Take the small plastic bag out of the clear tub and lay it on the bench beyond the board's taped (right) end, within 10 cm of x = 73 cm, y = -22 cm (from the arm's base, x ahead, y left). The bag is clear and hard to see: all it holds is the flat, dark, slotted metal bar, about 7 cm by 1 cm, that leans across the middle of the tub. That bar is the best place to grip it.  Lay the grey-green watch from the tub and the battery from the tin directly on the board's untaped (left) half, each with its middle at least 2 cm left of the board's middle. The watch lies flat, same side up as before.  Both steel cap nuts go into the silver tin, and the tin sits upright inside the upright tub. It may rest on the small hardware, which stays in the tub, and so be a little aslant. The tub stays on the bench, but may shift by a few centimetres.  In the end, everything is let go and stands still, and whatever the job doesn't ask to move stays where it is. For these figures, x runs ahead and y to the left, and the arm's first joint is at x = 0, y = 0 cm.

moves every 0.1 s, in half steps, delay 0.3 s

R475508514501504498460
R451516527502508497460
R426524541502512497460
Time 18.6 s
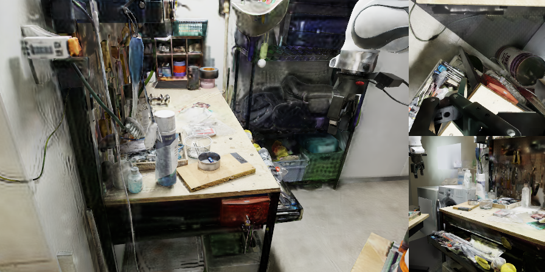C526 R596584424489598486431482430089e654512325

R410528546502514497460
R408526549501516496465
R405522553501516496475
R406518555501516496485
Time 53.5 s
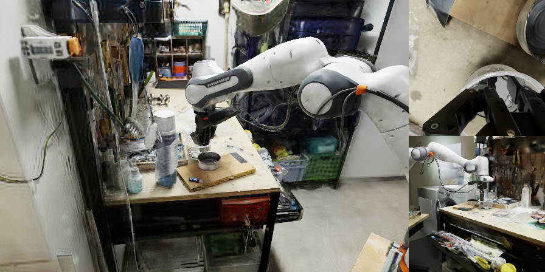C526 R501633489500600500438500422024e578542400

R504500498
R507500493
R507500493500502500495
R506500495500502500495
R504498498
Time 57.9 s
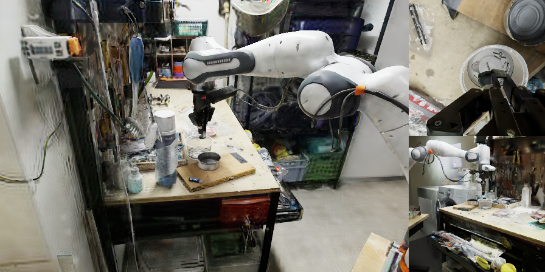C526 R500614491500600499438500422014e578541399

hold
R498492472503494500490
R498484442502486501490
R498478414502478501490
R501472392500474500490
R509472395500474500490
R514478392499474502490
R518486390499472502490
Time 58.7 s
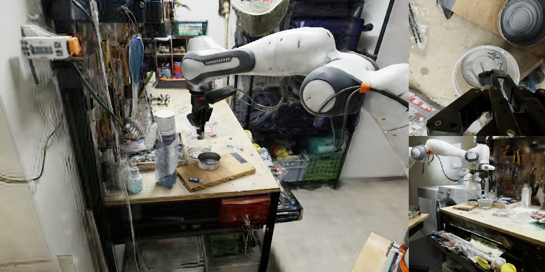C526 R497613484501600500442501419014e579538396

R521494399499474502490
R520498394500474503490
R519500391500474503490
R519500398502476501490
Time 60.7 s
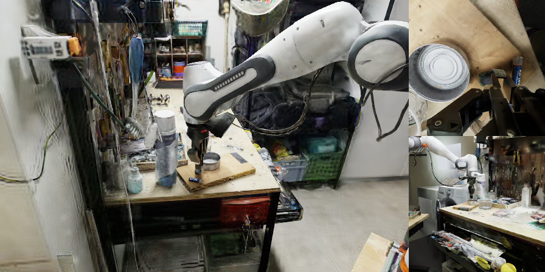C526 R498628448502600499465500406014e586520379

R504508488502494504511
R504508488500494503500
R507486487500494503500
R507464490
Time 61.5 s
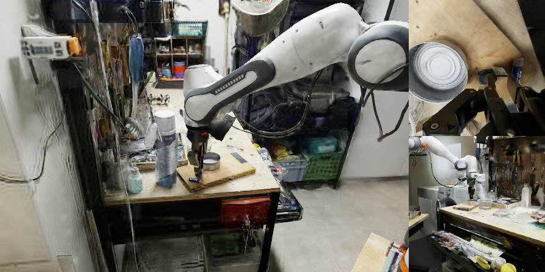C526 R497626447499600501468501405024e588519378

R507474493
R506490495
R506496495
R506496495
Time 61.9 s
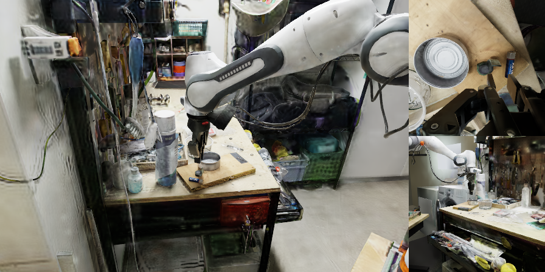C526 R497619447498600502468501405024e590517376

R502496497
R501494498
R497494500
R497494500
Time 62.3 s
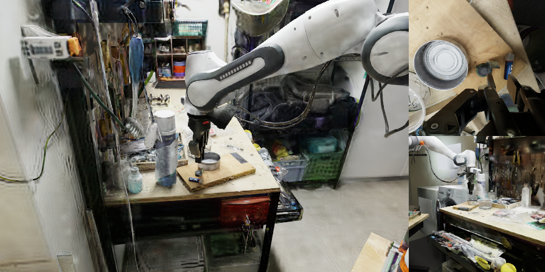C526 R498619446500600501468500405024e590517376

R497496500
hold
hold
hold
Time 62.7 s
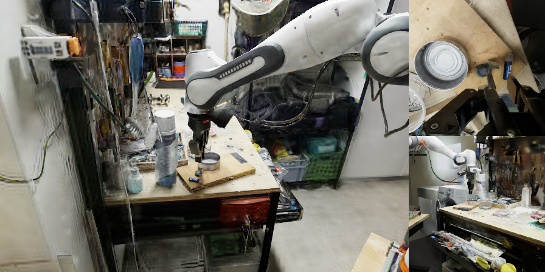C526 R498618446500600500468500405024e590517376

hold
R519502518498510499508
R540502536498520499508
R559502555500530500506
R572502564500538500500
R571502559499538502500
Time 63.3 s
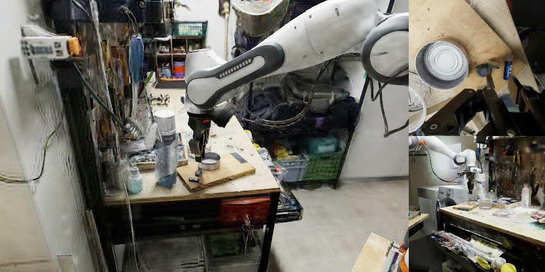C526 R500618448501600500467500406032e590517377

R573502553499538502500
R573502550499540502500
R571502546500538500500
R573500545500540500500
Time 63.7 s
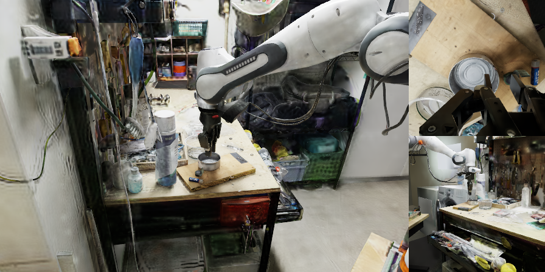C526 R510618459501600500453500412032e592517379

R575500547500540500500
R572500544499540502500
R573506545500540503500
R573510545500542503500
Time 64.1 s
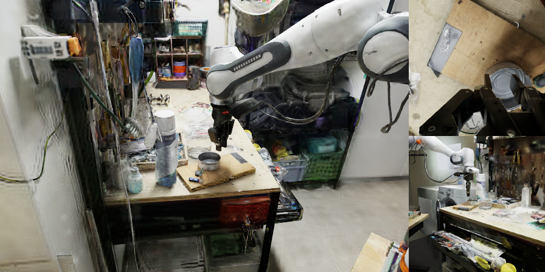C526 R520618468501600500439501421032e594517381

R567514541500540503500
R564524544502536501500
R562534547502534501500
R557540548502530501500
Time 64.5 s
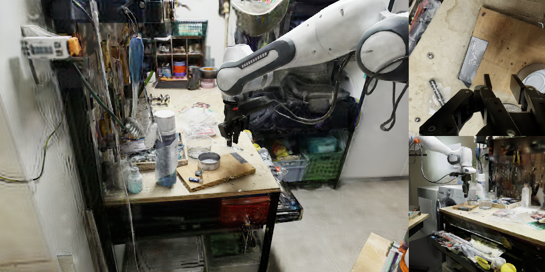C526 R532619477501600499425500434032e596517383

R551552552503526502500
R547560551503524502500
R542560548503520502500
R534552539503516502500
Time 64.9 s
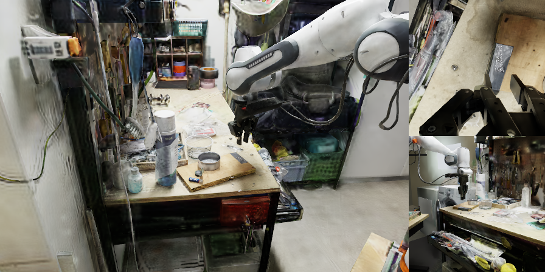C526 R541622483501600498418500442032e597518386

R525546533503514502500
R519540528503512502500
R514534525503510502500
R512530524503510502500
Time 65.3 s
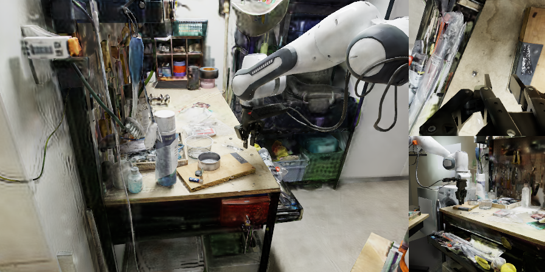C526 R547629489501600498415500448032e597520389

R511528523506508502500
R511526523506508502500
R509526521503508502500
R510526520503508502500
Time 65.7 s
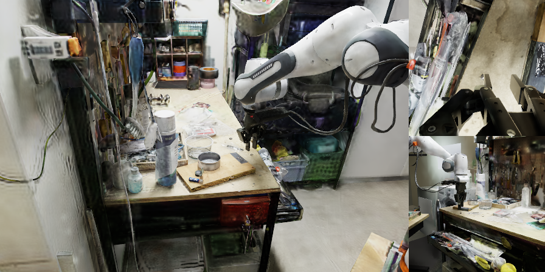C526 R549632490501600498413500450032e596521391

R510524520503506502500
R507518517504506501500
R504514515504504501500
R499510514503504502500
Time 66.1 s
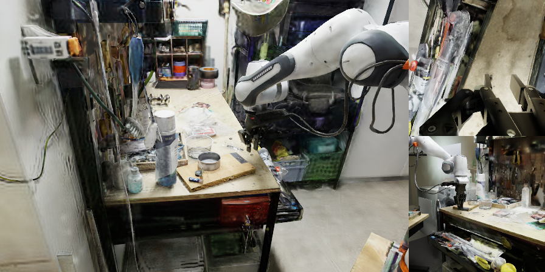C526 R551635492501600498413500452032e596522392

R499510514503504502500
R499510514503504502500
R499510514504504501500
R499508512
R500506507
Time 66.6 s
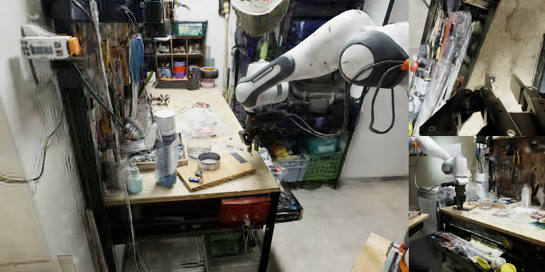C526 R551635492501600498412500452032e596522393

R499504504
hold
hold
hold
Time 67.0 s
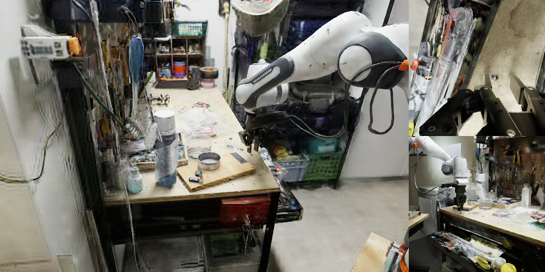C526 R551637493501600500412500452032e596523393

hold
hold
hold
hold
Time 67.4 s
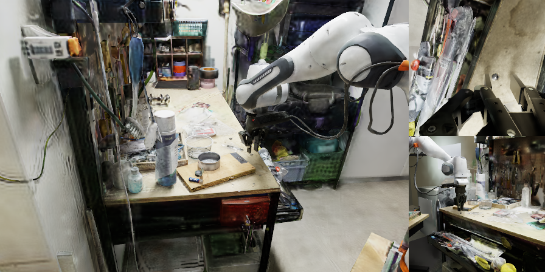C526 R551636494501600500412500453032e596523393

R500510500
R503522502
R503526502
R503528502
R502524501
R502518501
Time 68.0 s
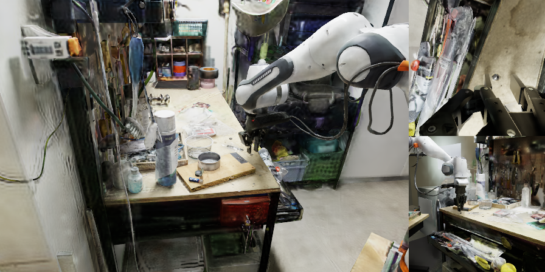C526 R551638494501600500411501453032e595523394

R500512500
R501510498
R501510498
R501512498
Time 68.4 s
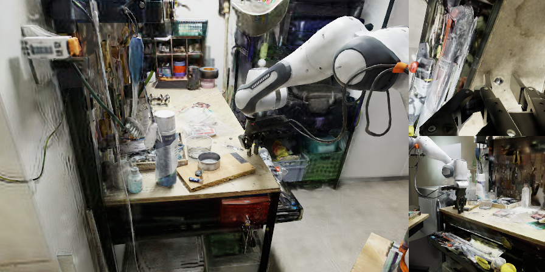C526 R552641494501600500411501454032e594525395

R501512498500500503468
R501512498500500503468
R502512497499500502471
R505514496500498500482
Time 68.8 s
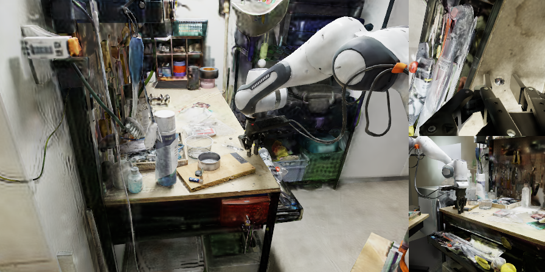C526 R551641494501600500411501454029e594525395

R506514495500498500487
R506514495500498500487
R506510495500498500487
R506504495
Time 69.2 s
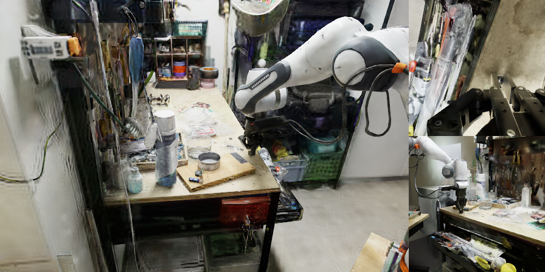C526 R551641495500600500411500454013e595524395

R506486495
R506468495
R512438484
R517408473
R517412473
R518428471
R517454473
R516474474496498495490
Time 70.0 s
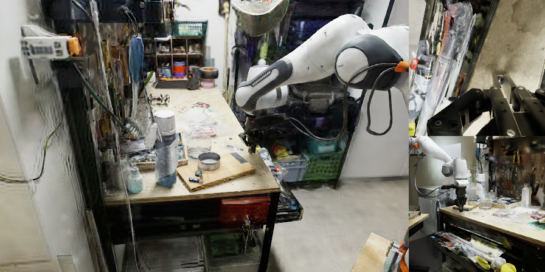C526 R551635495499600501411500455013e596523393

R516482477496498495490
R515482479496498495490
R512480484
R508482489
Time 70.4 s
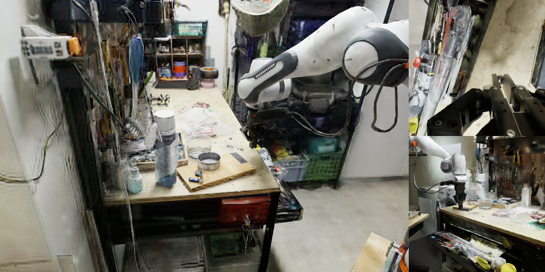C526 R552632493499600500411499455013e598521391

R503488492
R501494496
R500502500
R499504502
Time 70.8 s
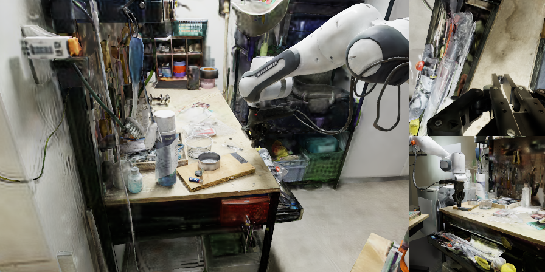C526 R553629491500600499411500454013e598520390

R499504504
R499504504
R498502506
R498502506
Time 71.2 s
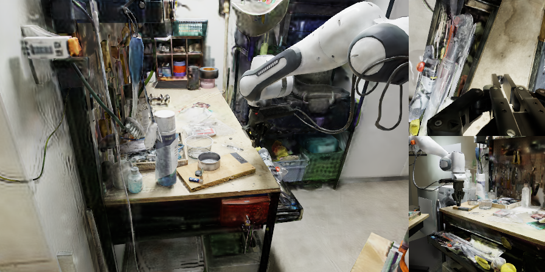C526 R553629491500600499411500454013e599519389

R496502505
R496502505
R496502505
R474492491
R450482477
R449480475
R436472466
R433464459
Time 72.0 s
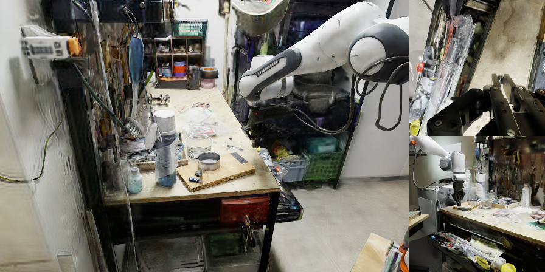C526 R551629490500600499411500454013e598519389

R427458455
R444464462
R442470461
R437478457
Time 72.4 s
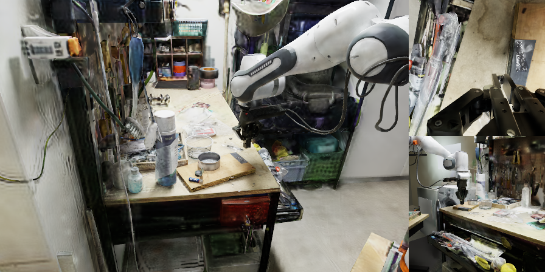C526 R539626484501600500411501454013e596519386

R428480453
R439484461
R438486460
R435490460
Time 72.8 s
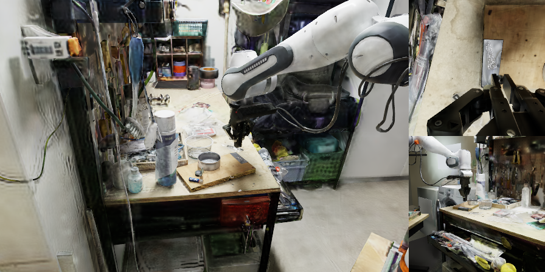C526 R530623478500600500411500454013e594518384

R426492456
R439494466
R434504465
R430514467
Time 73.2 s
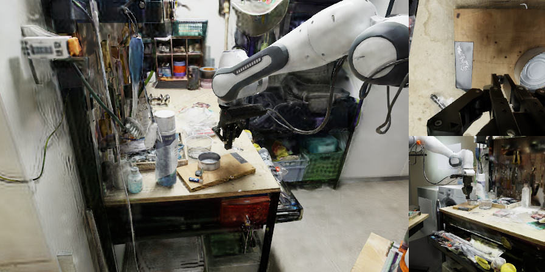C526 R520622471500600500411500454013e592519382

R429520469
R445540477
R461556489
R477560501
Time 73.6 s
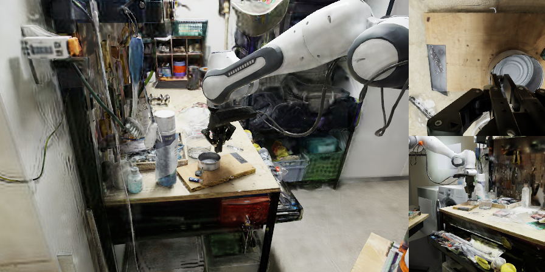C526 R512623466500600500411500454013e589520382

R486556509
R487542511
R487530508
R488520506
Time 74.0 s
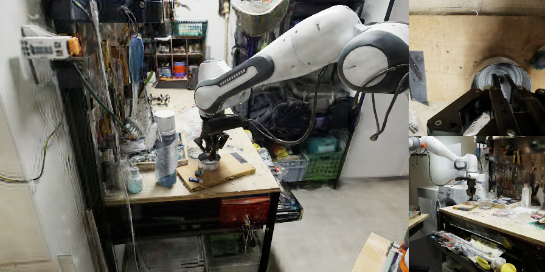C526 R509632464502600499411501454013e585522383

R489514505
R489510505501500506514
R488506503501500506509
R489506502501500506509
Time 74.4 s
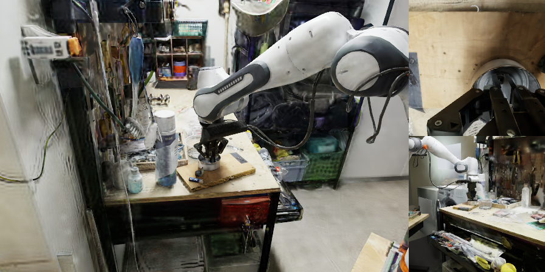C526 R509635464502600499411502454013e584524384

R492504501
R493480500
R494454498
R497418498
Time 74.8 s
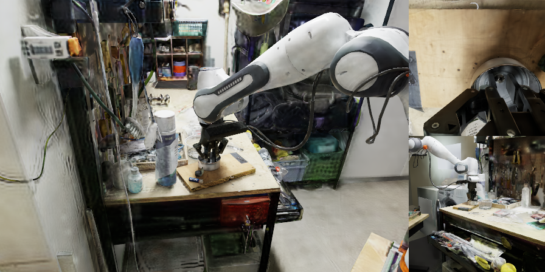C526 R508635465502600500411502454022e584524384

R498386496
R504404495
R506434495
R509468494
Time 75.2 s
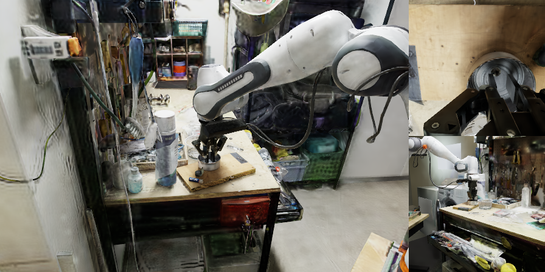C526 R506626465499600501411500454022e586522383

R511490495
R508496496
R507494497
R503494500
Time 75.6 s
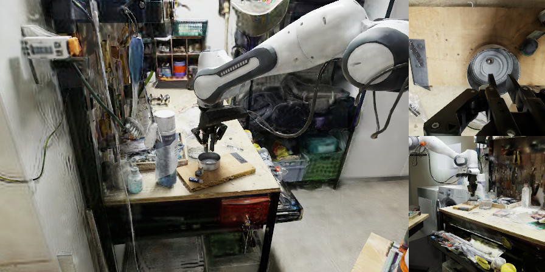C526 R507621465499600501411500454022e588520381

R500492500
R498494499
R498496499
hold
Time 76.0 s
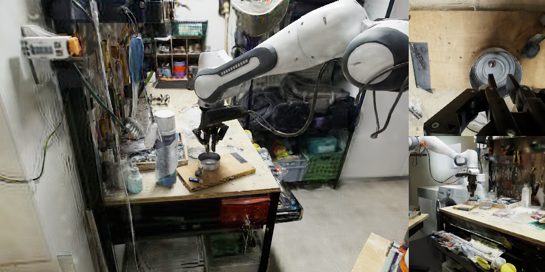C526 R507620465500600500411500454022e588520382

hold
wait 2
R512500528500500500511
R522500555500500500511
R521500557500498500508
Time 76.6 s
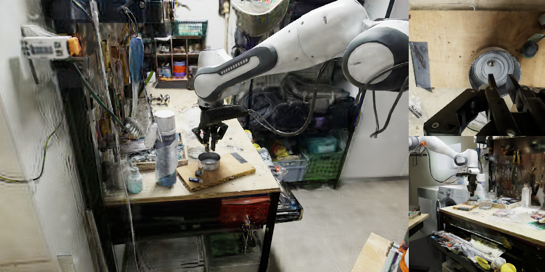C526 R507620465500600500411500454022e588520382

R522504572
R520510581498494499500
R522512592498494499500
R512514575498494499500
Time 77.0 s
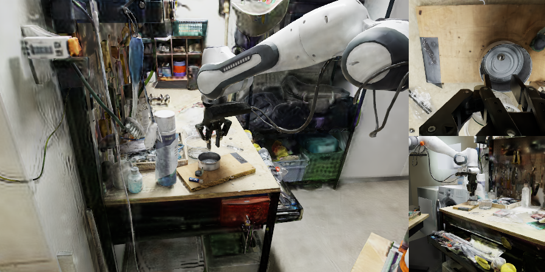C526 R512618472500600500410500456033e588522385

R512514580500492500500
R510514581499492502500
R513512591499492502500
R508512575499494502500
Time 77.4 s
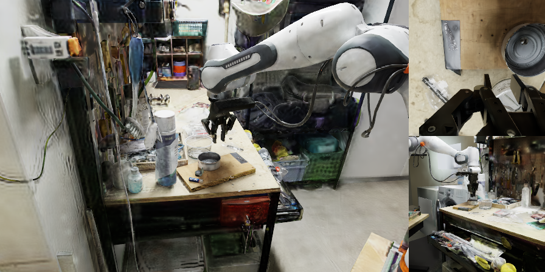C526 R516618482501600500410501456033e588525389

R507514579498494503500
R506516581498492503500
R509516590498492503500
R502518573496492505500
